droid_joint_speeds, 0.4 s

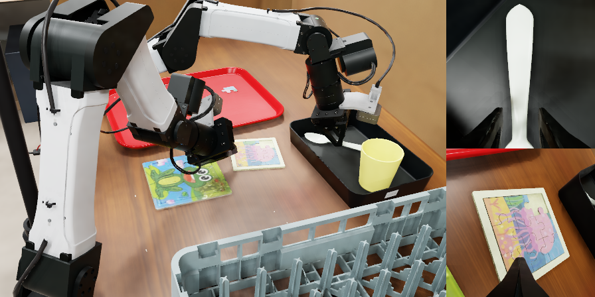R joints 52 113 49 25 22 -29, 332 82 39, 72 35 -59, 69 -47 55, 0. L joints -16 158 149 -62 0 23, 572 75 29, 32 -11 -94, -60 -79 -12, 29. Camera 101 -631 570, 23 78 -58, 96 -28 0

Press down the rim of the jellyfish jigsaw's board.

[0.01, 0.02, 0.00, 0.00, 0.03, 0.00, 1.00, 0.00, -0.20, -0.04, 0.01, 0.00, 0.03, 0.70]
